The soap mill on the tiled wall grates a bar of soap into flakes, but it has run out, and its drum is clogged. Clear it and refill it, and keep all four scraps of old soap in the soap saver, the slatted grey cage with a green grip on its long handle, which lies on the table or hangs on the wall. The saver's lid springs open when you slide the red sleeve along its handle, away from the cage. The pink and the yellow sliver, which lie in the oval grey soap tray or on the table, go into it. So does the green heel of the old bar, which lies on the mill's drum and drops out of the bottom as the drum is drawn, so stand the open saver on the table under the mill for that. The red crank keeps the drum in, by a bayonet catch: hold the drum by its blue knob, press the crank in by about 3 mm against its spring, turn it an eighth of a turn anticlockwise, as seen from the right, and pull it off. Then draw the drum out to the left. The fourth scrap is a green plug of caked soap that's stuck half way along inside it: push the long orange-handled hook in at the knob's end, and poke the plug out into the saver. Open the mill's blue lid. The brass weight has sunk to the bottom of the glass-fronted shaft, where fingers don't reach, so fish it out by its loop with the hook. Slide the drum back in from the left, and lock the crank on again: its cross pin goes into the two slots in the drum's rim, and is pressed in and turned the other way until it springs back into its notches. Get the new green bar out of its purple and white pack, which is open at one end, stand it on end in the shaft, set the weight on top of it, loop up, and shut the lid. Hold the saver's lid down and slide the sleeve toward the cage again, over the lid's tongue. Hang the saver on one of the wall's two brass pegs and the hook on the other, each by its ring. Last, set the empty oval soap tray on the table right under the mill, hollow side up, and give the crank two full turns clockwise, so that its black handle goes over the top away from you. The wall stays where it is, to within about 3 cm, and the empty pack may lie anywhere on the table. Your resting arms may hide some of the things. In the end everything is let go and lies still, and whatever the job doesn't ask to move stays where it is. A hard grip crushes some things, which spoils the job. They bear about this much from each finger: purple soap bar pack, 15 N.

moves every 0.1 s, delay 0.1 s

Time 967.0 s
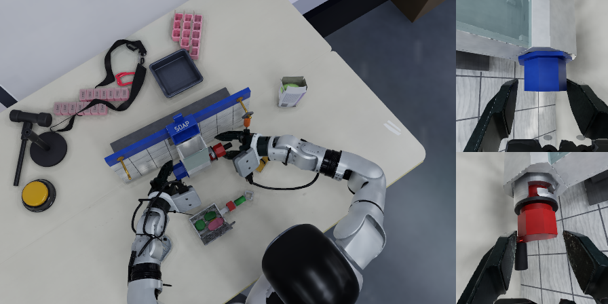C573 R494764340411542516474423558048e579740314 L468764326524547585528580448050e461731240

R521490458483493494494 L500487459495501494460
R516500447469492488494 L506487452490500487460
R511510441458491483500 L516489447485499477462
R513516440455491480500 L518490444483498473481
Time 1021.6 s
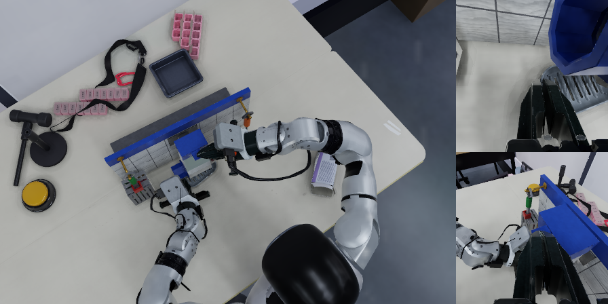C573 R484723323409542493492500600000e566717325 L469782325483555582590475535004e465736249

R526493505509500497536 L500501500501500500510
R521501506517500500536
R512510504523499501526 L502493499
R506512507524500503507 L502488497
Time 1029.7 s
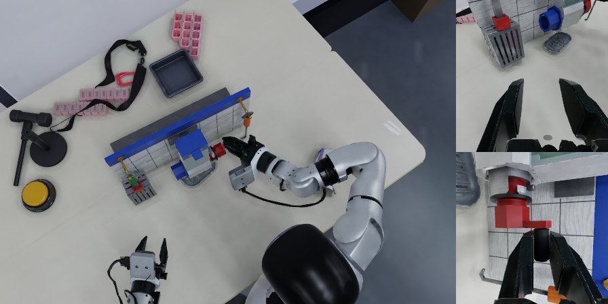C573 R496756343421528554485405528013e573730321 L458758284512540591599499488038e467706214

R494501512
R494505512
R495507511
R496510510
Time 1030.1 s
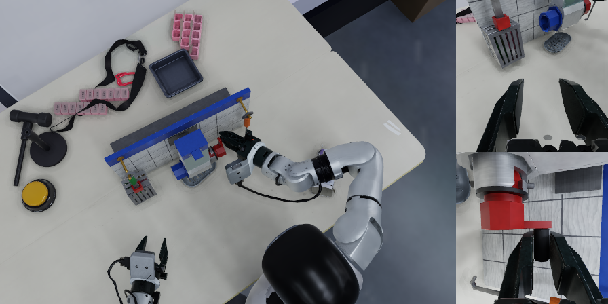C573 R495757346421527555487405528013e572730321 L458758284512540591599499488038e467706214

R496512508
R497515507
R498517506
R499518504
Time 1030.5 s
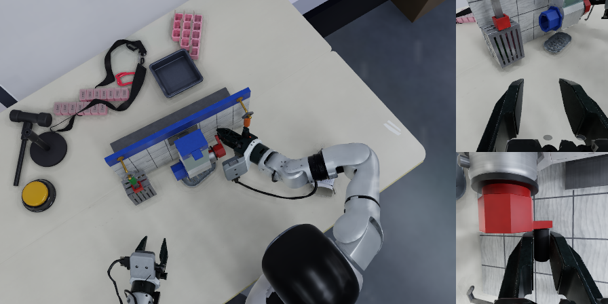C573 R493761349421525556488404527013e570733321 L458758284512540591599499488038e467706214

R501520503e498513494
R501520501e499513494
R502519500
R502517499
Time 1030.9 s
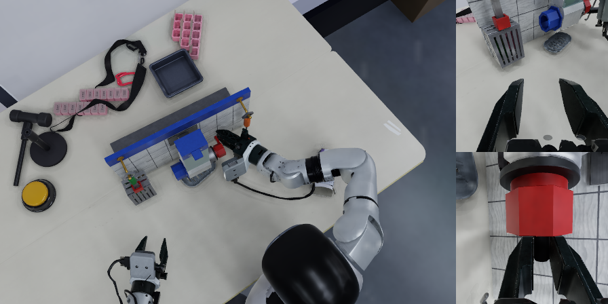C573 R493767349420525555488404527013e569736319 L458758284512540591599499488038e467706214

R503517497
R504518495
R505519493500500497490
R506520491499500496490
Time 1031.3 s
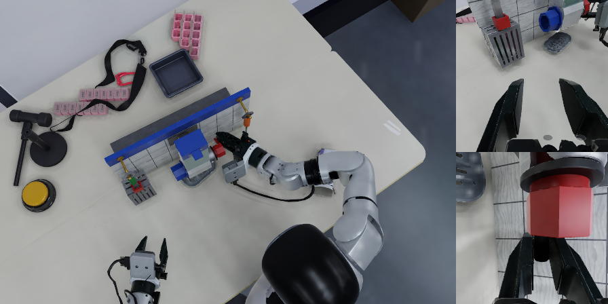C573 R493769349420522556491403525013e569738318 L458758284512540591599499488038e467706214

R507520490498500496490
R508515490498500496490
R509513489498500495490
R509509488498500495490
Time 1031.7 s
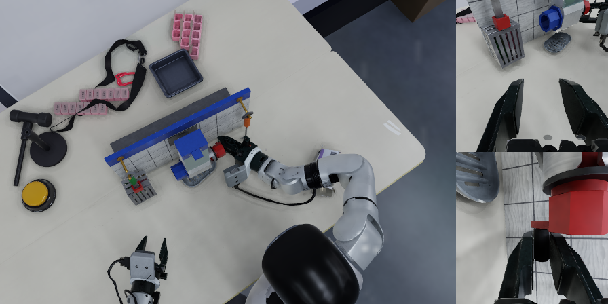C573 R494771346420523556490404525013e569740317 L458758284512540591599499488038e467706214

R508506488499500497490
R506505491
R504504494
R502504496
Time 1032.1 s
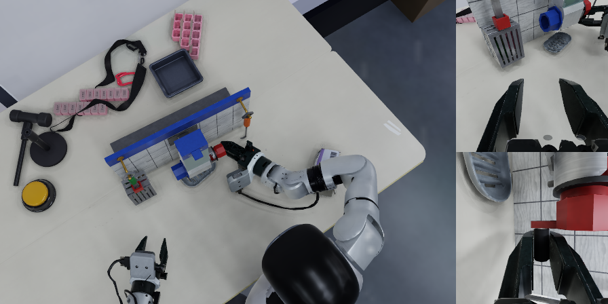C573 R496772344421525556488404526013e570740317 L458758284512540591599499488038e467706214

R502504497
R502504497
R502504497
R502504498
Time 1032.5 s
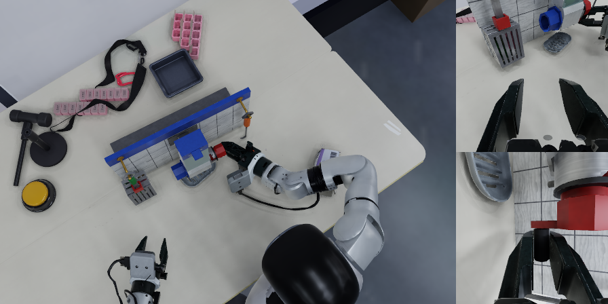C573 R496772344421525556488404526013e571740317 L458758284512540591599499488038e467706214

R501503498
R501503499
R501503499
R501503499
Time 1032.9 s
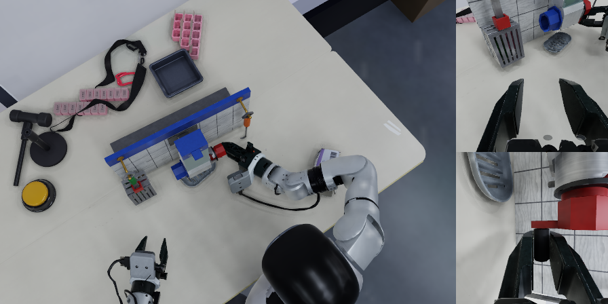C573 R496772343421524556488404525013e571740317 L458758284512540591599499488038e467706214

R501502499
R500502499
R501502499
R501502500
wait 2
R502502496
R505502492
R506500489
R506498489
R506494491
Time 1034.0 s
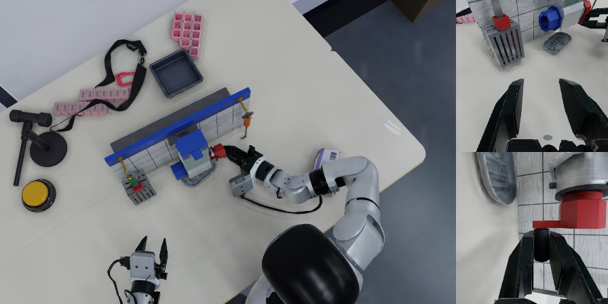C573 R497772340421525556488404526013e572740316 L458758284512540591599499488038e467706214

R506491491
R505488493
R504485494
R503483496
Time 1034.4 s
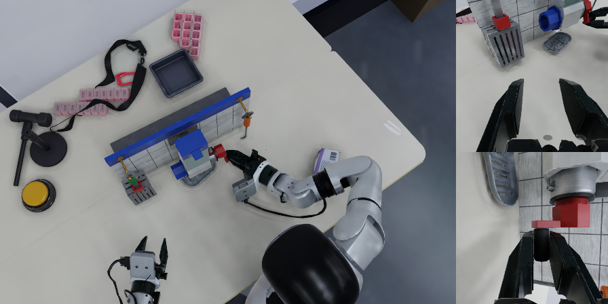C573 R499770337421527554486405527013e574739317 L458758284512540591599499488038e467706214

R502480497
R501478500
R500476502
R499476504502501502490
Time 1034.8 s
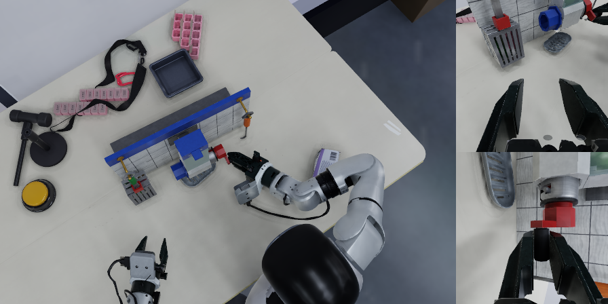C573 R500767335421530554484405528013e575737317 L458758284512540591599499488038e467706214

R498474506503501503490
R497473508503501504490
R496472510504502505490
R495473512504502505490
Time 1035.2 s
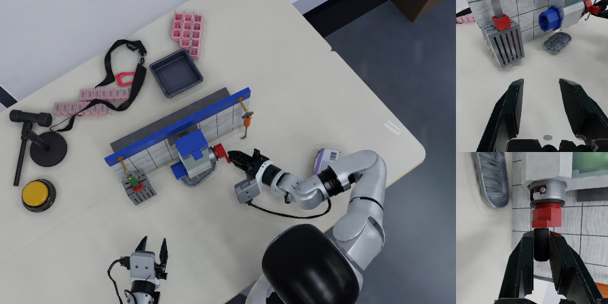C573 R500763335421532553482406530013e575735319 L458758284512540591599499488038e467706214

R494474513505502505490
R493476514505501505490
R492477515505501505490
R492480516504501504490
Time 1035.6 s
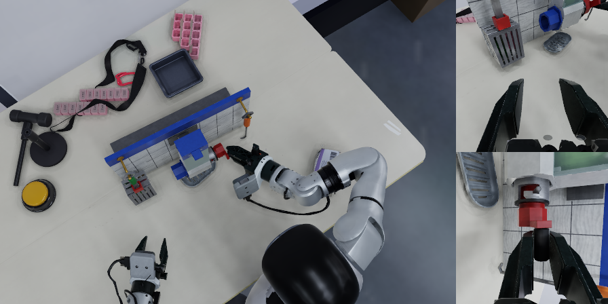C573 R499759338421531553483406529013e575733320 L458758284512540591599499488038e467706214

R492482516504501504490
R492485516504501504490
R492488516503501504490
R491491516503501504490
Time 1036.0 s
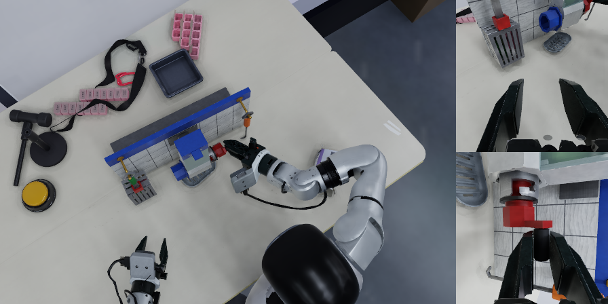C573 R497757341421530553484405528013e574732320 L458758284512540591599499488038e467706214

R491494516502501503490
R492498515502501503490
R493501513502501502490
R494504512
